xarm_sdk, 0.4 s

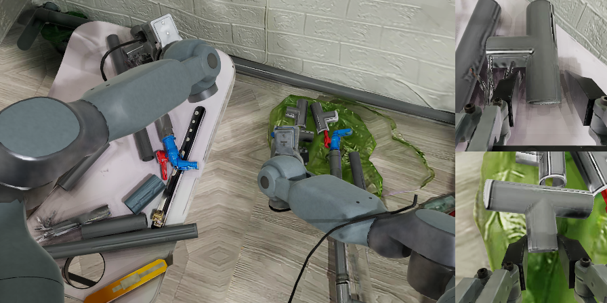R 593 -194 30, 54 -26 -80, -19 -96 19, 28. L 758 134 277, 63 30 -72, 43 -90 -1, 44. Camera 105 31 1196, 39 -4 -92, -11 -99 0
right.set_servo_cartesian([593.4, -193.9, 30.2, 166.6, -35.1, -3.4])
right.set_gripper_position(235)
left.set_servo_cartesian([758.1, 133.6, 276.9, -179.5, -44.2, 25.1])
left.set_gripper_position(367)

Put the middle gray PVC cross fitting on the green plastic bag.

right.set_servo_cartesian([593.4, -193.9, 30.2, 166.6, -35.1, -3.3])
right.set_gripper_position(450)
left.set_servo_cartesian([757.9, 133.4, 276.8, -179.4, -44.2, 25.0])
left.set_gripper_position(0)
